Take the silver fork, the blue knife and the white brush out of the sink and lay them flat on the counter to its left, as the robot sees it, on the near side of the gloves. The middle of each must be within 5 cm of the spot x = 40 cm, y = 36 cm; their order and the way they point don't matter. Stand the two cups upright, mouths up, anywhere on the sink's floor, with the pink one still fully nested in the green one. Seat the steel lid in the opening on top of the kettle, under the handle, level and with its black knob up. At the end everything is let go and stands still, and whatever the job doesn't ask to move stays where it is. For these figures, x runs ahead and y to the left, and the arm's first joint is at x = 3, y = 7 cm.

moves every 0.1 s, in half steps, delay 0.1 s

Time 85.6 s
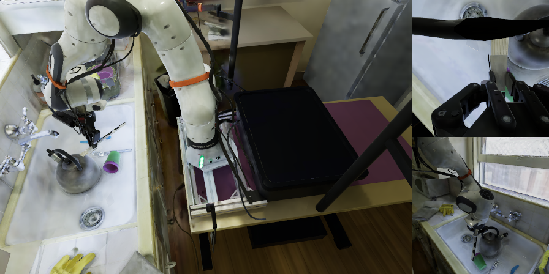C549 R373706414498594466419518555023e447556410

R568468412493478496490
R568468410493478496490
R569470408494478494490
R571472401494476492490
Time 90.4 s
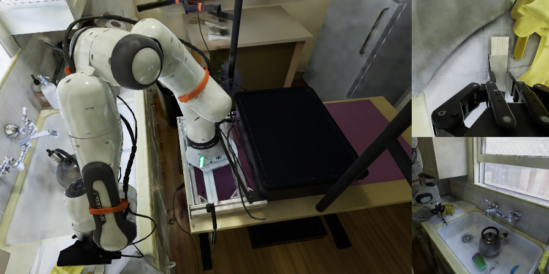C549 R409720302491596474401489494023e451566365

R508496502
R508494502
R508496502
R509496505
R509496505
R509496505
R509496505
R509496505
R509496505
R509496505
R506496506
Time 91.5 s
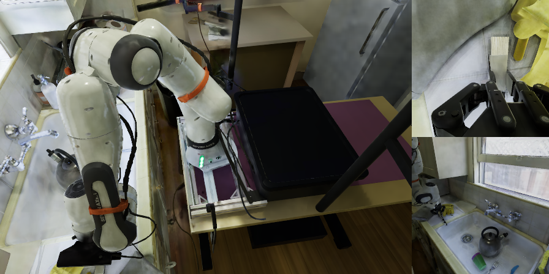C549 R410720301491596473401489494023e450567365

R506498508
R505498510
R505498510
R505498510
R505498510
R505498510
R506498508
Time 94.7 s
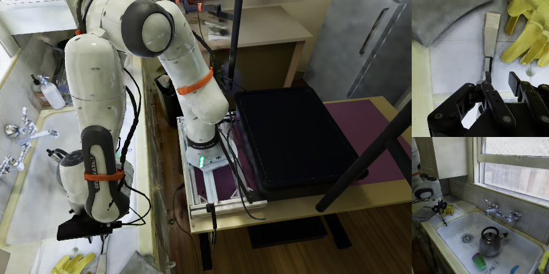C549 R407707317491596473403485480034e457555379

R501488571501482496500
R498486581501478496500
R497486562499484496500
R494486565499482496500
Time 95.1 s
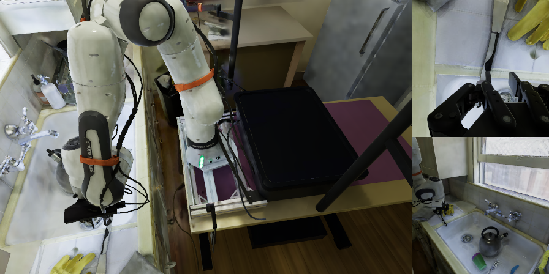C549 R405706330493596474406485470034e457553385

R493488569501480496500
R490490579501478496500
R491490560501484496500
R488492563501482496500
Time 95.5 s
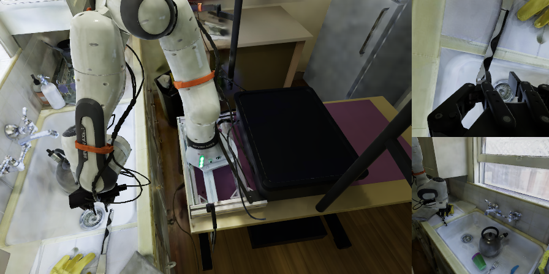C549 R404705341495597476409486461034e458551390

R487496569503478497500
R482498583505472497500
R486498565503478497500
R483498568505478497500
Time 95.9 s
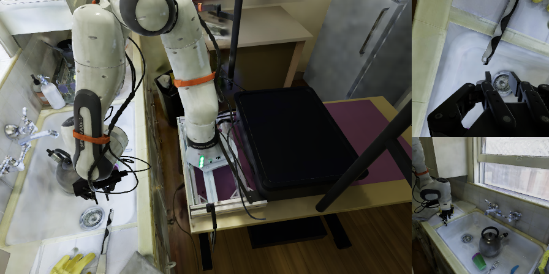C549 R401705352497597478414486451034e459550393

R482500572505476497500
R480502582507472498500
R483500566505478497500
R482502570505478497500
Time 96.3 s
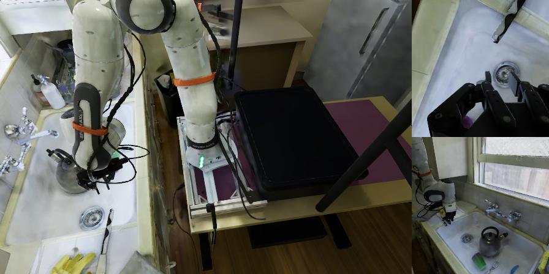C549 R399706363499598481420488441034e459549396

R479502573505476497500
R476504583507472498500
R480502565505478497500
R478504569505478497500
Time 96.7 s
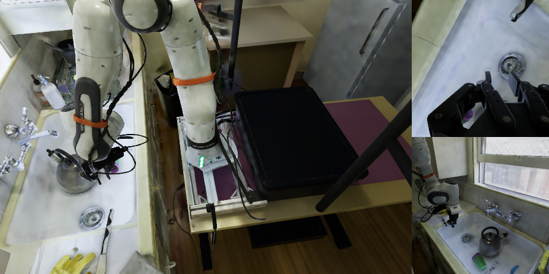C549 R396707374500599485428490431034e458549399

R475506572507476498500
R470508583507472498500
R473508567505478497500
R468512569505478497500
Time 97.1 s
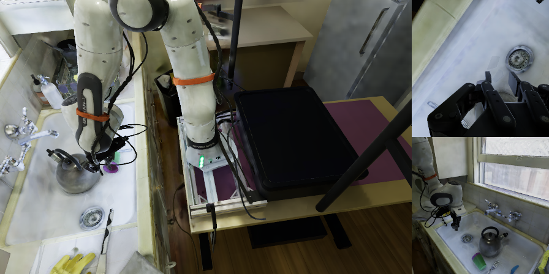C549 R394708385500599489437492423034e457549402

R464516573505474497500
R459522584506470495500
R464522566504478495500
R459530569504478495500
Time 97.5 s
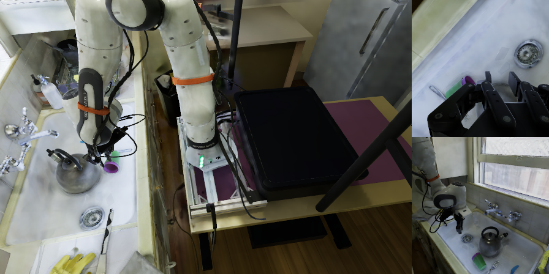C549 R391708396500600493447494415034e456550405

R456536572504476493500
R453540582504470493500
R458536566504478493500
R455542570502476492500
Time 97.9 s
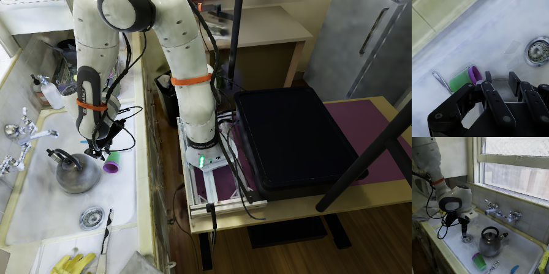C549 R388711406502600496457497410034e452552408

R452546571503474490500
R448552580501470490500
R454546565501478490500
R452554567501478490500
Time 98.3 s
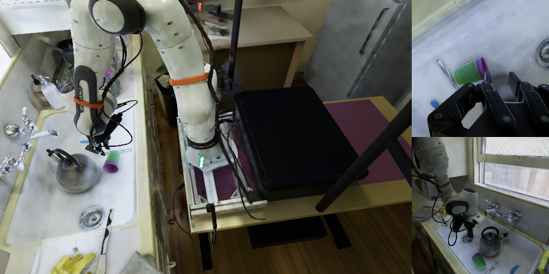C549 R383715415504600497469499405034e446556411

R450560566502476488500
R446566573500470487500
R454556561499478489500
R449564562500478487500
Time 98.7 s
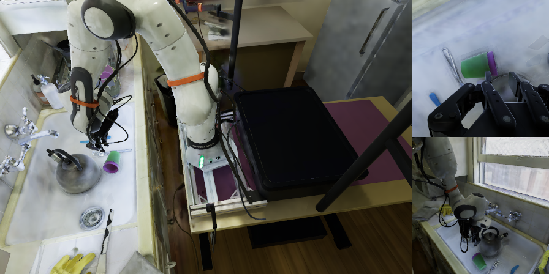C549 R378720423507600498480500402034e440561415

R447570563498476487500
R441576567498472485500
R451566556498478487500
R450572558498478487500
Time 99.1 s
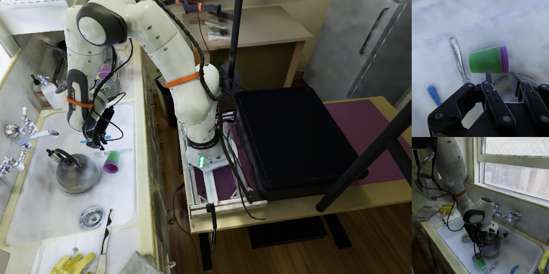C549 R373726431512599499491500400034e434568420

R448576559498476485500
R442582564497472482500
R450570551498478487500
R449574555498478487500
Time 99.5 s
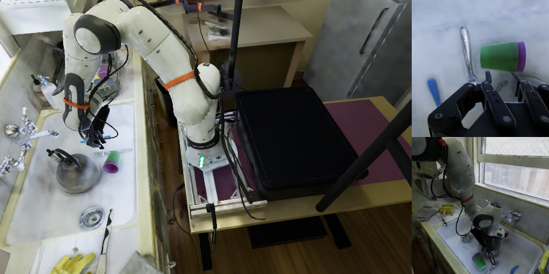C549 R368733438517598500503499400034e427577424

R454576553498478487500
R454574553498478487500
R457570549498480487500
R465560537499484489500
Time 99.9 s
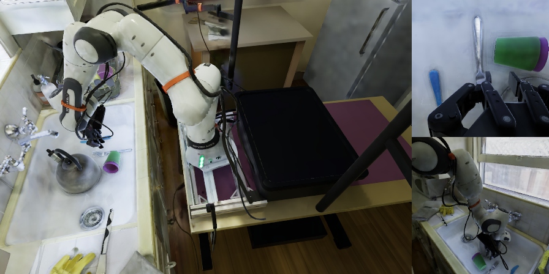C549 R362740445522598501513498401034e423586427

R476558528501490492500
R486554519500492494500
R493552517500494494500
R495548515500496494500
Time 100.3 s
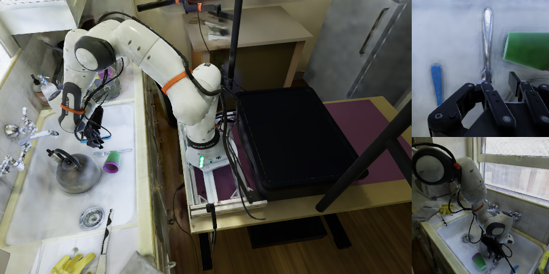C549 R360745448524597501518497402034e420593429

R495544515500496494500
R497542516499496496500
R497542516501496496500
R498540514
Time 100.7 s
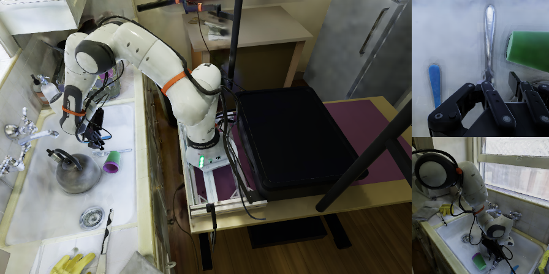C549 R360749448524597501519497402034e419596429

R496536513
R494530511
R494526511
R494524511
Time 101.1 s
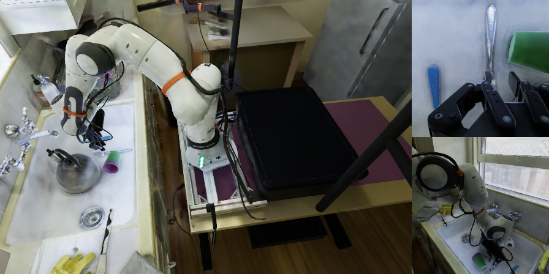C549 R360751449525597501519496402034e418597429

R494524511
R496524511
R496524511
R497524510
R497524510
R497524510
R497524510
R497524510
R497522510
R496518507
R497510503
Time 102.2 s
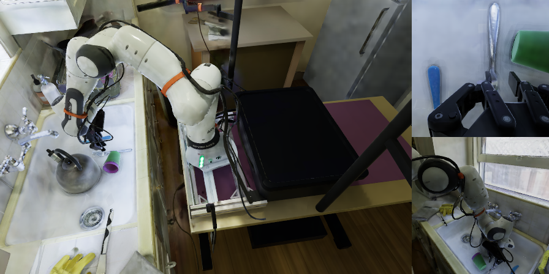C549 R360753450525597502520497402034e418599430

hold
R500496500
R501492498
R503492499
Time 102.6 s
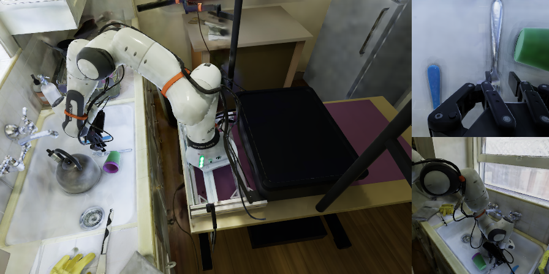C549 R359755450525597502520497402034e417601430

R503492499
R503492497
R503494497
R503494497
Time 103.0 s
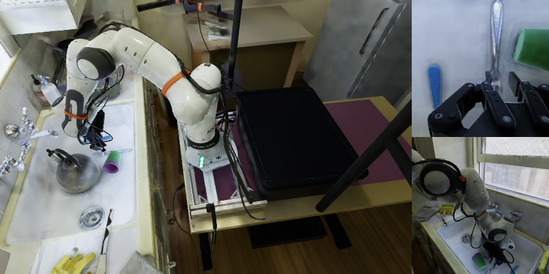C549 R359754450526597502520497402034e417602430

R501494496
R501494496
R514512502
R523526505
R527532507
R526540504
R520540502
R512538502
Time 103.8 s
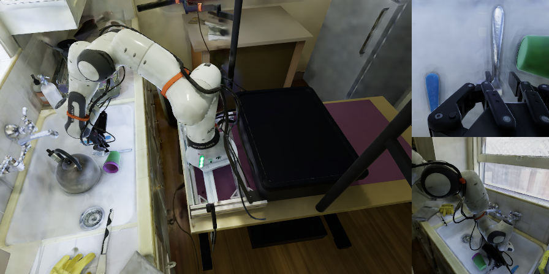C549 R363758451528596502520497402034e417603430

R506536502
R501532503
R497526503
R495522503500500506500
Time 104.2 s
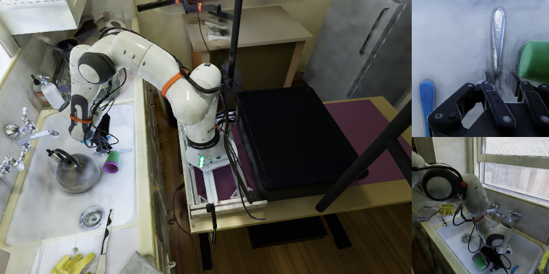C549 R365762451529596502520496402034e416606431

R492520504500500506500
R491518503500500506500
R491518503500500506500
R491518503500500506500
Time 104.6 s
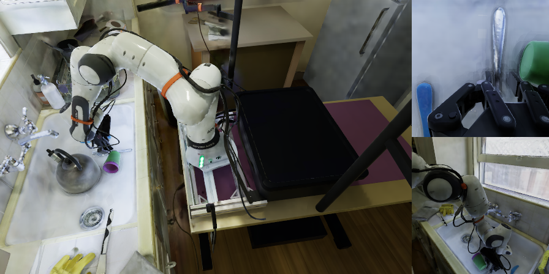C549 R366763451529596502520496402034e416607431

R491518503500500506500
R491518501500500506500
R491518501500500506500
R491516501500500506466
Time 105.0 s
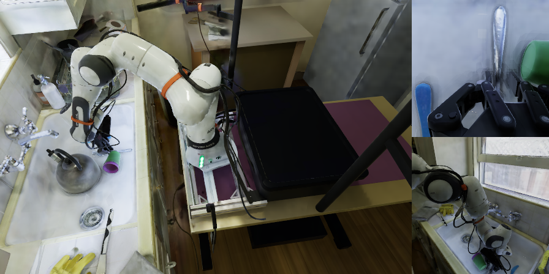C549 R366764451529596502520496402034e416608431

R491514503500500506466
R491512503500500506469
R491510503500500506478
R491510501500500506488
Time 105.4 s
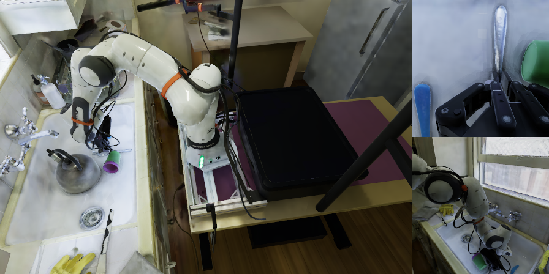C549 R366765451529596502520496402011e416608431

R491510501500500506491
R493510502500500506491
R493510502500502506491
R494510500498502506491
R496510501
R496510501
R496510501
R496510499
R494510498
R497510497
